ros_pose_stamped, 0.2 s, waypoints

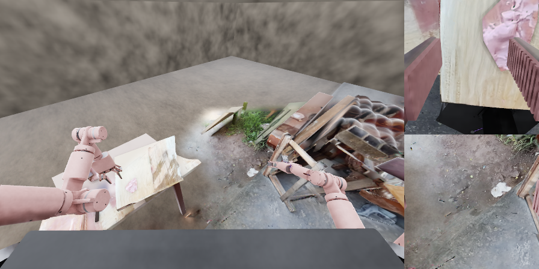R 575 -462 188, 73 -1 -68, 0 -100 2, 81. L 450 484 202, -4 -2 -100, 56 -83 0, 46. Base. Camera 57 1 909, 73 0 -68, -1 -100 0
right_pose: {position: {x: 0.5749, y: -0.4616, z: 0.1875}, orientation: {x: 0.916, y: 0.004, z: 0.400, w: 0.009}}
right_gripper: {position: 0.0814}
left_pose: {position: {x: 0.4503, y: 0.4838, z: 0.2024}, orientation: {x: 0.956, y: 0.292, z: -0.023, w: 0.005}}
left_gripper: {position: 0.0458}
base: {forward: 0.0000, left: 0.0000, turn_left: 0.000}

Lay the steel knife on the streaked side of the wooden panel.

right_pose: {position: {x: 0.5749, y: -0.4616, z: 0.1876}, orientation: {x: 0.916, y: 0.004, z: 0.401, w: 0.009}}
left_pose: {position: {x: 0.4428, y: 0.4872, z: 0.2037}, orientation: {x: 0.956, y: 0.293, z: -0.019, w: 0.002}}
left_gripper: {position: 0.0454}
base: {forward: 0.0000, left: 0.0000, turn_left: 0.003}
